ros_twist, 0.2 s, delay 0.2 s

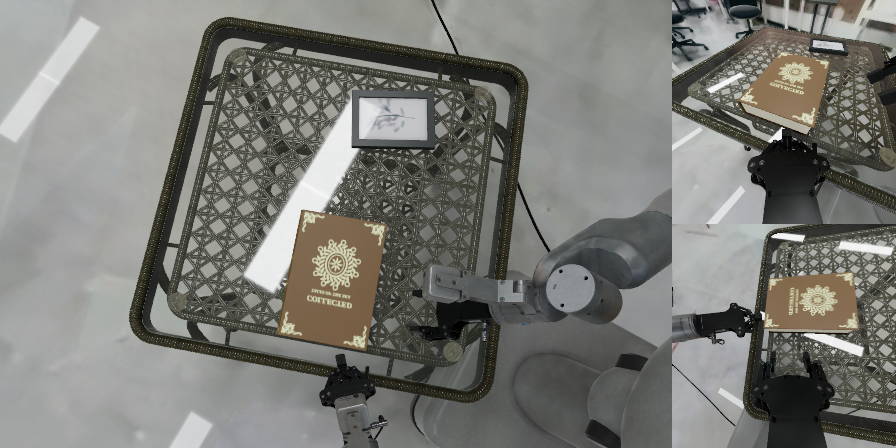R 380 38 101, 55 37 -75, 40 -90 -16, 49. L 448 172 31, 61 -65 -45, -73 -68 0, 0. Camera 481 136 937, 10 -17 -98, -86 -51 0

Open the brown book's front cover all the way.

right_twist: {linear: {x: 0.000, y: 0.000, z: 0.000}, angular: {x: 0.00, y: 0.00, z: 0.00}}
right_gripper: {position: 0.050}
left_twist: {linear: {x: 0.005, y: -0.018, z: 0.022}, angular: {x: 0.00, y: 0.00, z: 0.00}}
left_gripper: {position: 0.000}
